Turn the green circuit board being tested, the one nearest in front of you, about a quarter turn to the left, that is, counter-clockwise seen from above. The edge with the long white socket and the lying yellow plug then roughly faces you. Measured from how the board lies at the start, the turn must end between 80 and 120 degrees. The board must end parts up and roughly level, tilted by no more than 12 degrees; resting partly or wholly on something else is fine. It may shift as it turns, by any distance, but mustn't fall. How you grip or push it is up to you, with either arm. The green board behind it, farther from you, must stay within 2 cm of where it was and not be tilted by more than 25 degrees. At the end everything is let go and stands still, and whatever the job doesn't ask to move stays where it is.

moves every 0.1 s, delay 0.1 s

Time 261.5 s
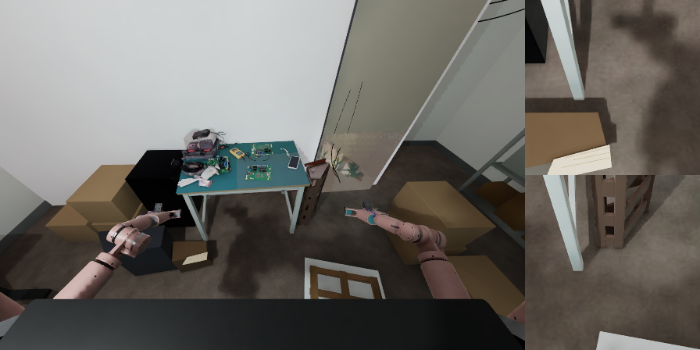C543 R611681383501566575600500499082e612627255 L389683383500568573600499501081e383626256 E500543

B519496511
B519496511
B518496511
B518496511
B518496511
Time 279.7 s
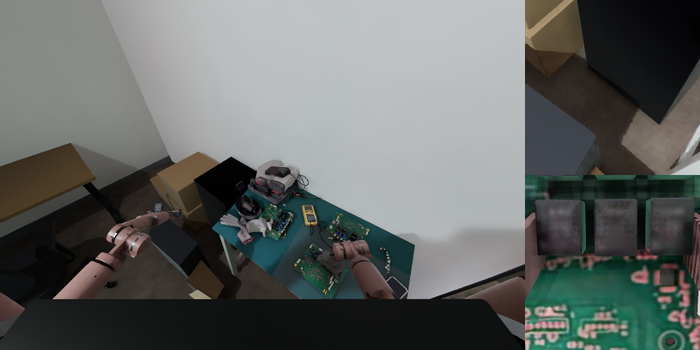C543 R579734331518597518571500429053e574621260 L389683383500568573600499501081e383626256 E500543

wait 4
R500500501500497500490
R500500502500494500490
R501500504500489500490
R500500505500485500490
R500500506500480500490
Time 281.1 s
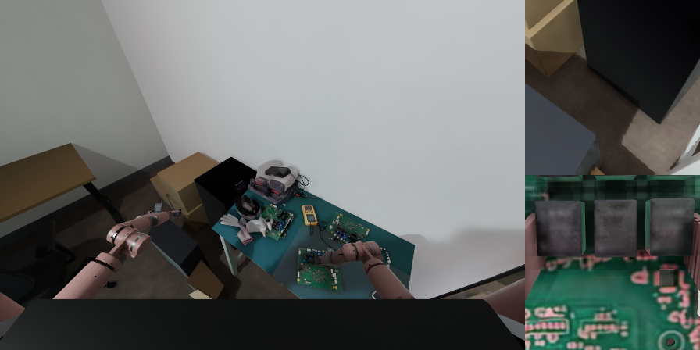C543 R576734336503597524599501487053e591626259 L389683383500568573600499501081e383626256 E500543

R494500507500468500490
R494500507500468500490
R493500505500469500490
R494500504501470500490
R494500503500473500490
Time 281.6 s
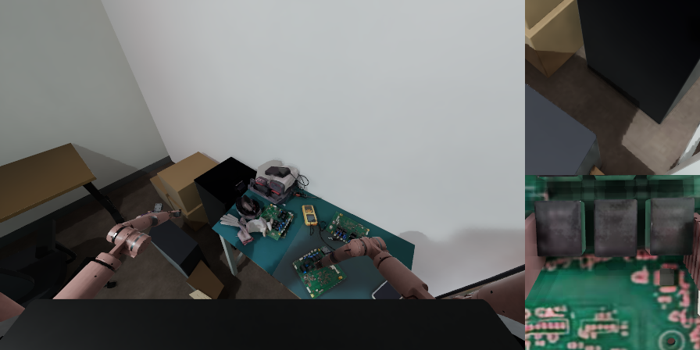C543 R571734338488597520587501548053e605625267 L389683383500568573600499501081e383626256 E500543

R495502502500476499490
R495503502500479500490
R496505500500483500490
R497506500500489500490
R498506500500493500490
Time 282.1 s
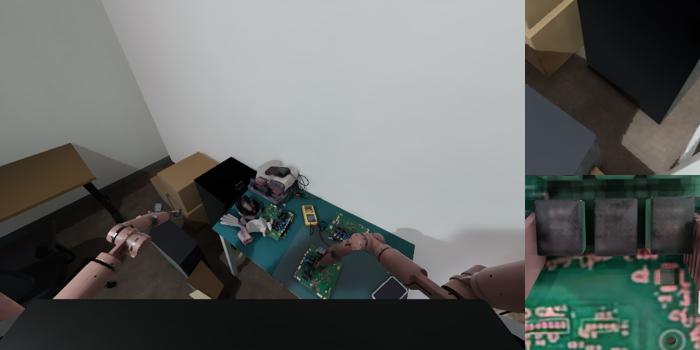C543 R568735339481597515562500579053e610623275 L389683383500568573600499501081e383626256 E500543

R499505501500497500490
R500505500
R500503500
R500502500
hold
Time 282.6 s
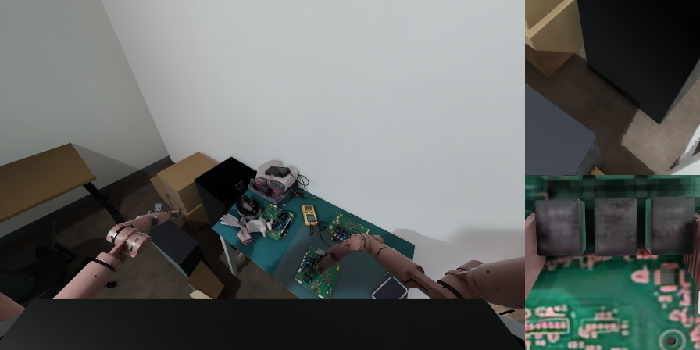C543 R569739338480597513557501582053e608622277 L389683383500568573600499501081e383626256 E500543

hold
hold
hold
R500500500500500500514
R500500500500500500514
R500500500500500500511
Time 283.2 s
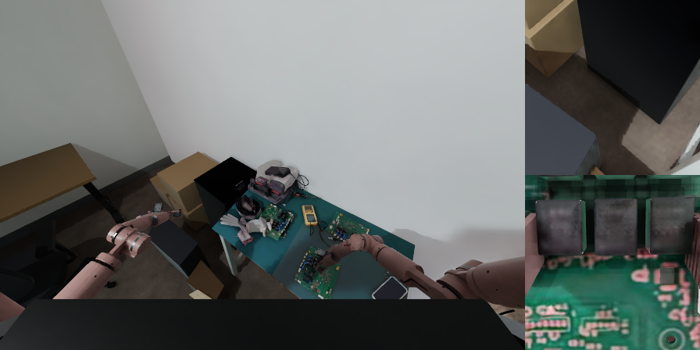C543 R569739338480597513557501582059e608622278 L389683383500568573600499501081e383626256 E500543

hold
hold
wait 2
R500493500
R500487500
R500477500
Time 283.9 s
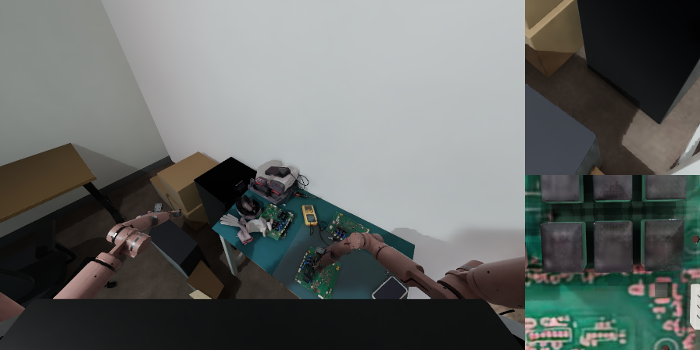C543 R567736340479597514557501582065e609622277 L389683383500568573600499501081e383626256 E500543

R500467500
R503460499501500500517
R506457497501500500517
R506462498500499499512
R504468499
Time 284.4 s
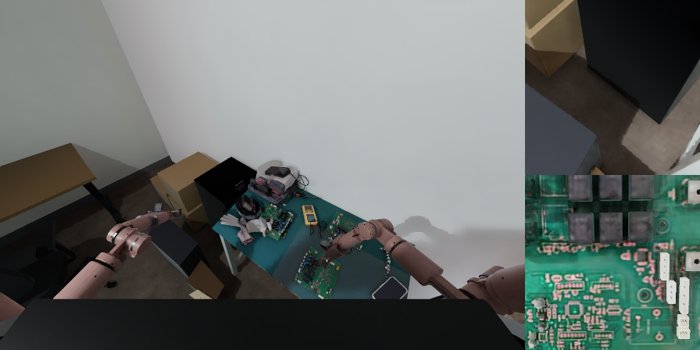C543 R568716339479597514557500582080e619622273 L389683383500568573600499501081e383626256 E500543

R502479500
R501489500
R501495499
hold
hold
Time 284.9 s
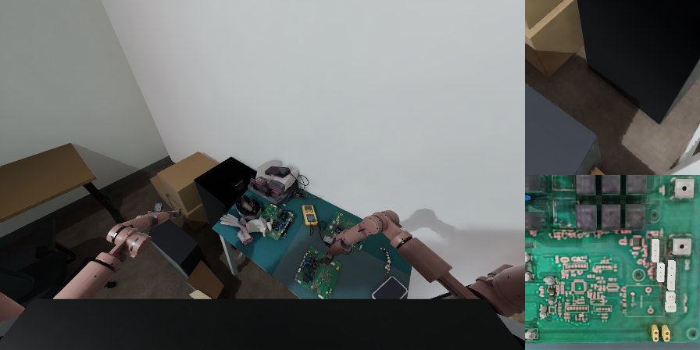C543 R569708338480597514556500583081e622621273 L389684383500568573600499501081e383626256 E500543

hold
hold
hold
hold
hold
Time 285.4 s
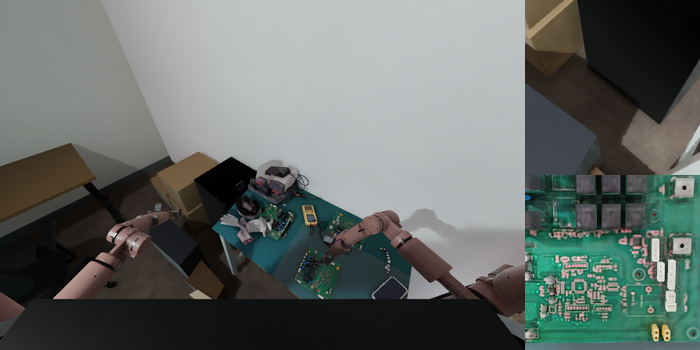C543 R569708338480597514556500583081e622621273 L389684383500568573600499501081e383626256 E500543

hold
hold
hold
hold
hold
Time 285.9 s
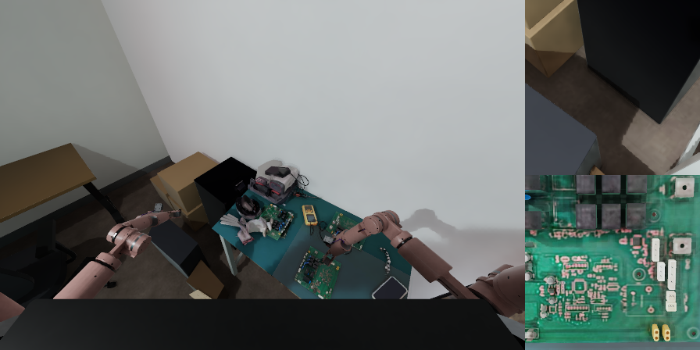C543 R569708338480597514557500583081e622621273 L389684383500568573600499501081e383626256 E500543

hold
hold
hold
hold
hold
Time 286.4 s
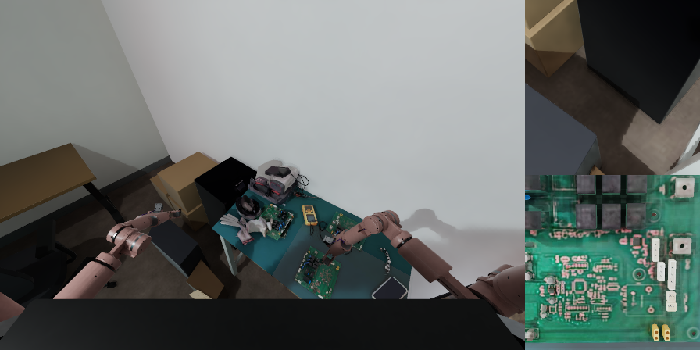C543 R569708338480597514557500583081e622621273 L389684383500568573600499501081e383626256 E500543

done
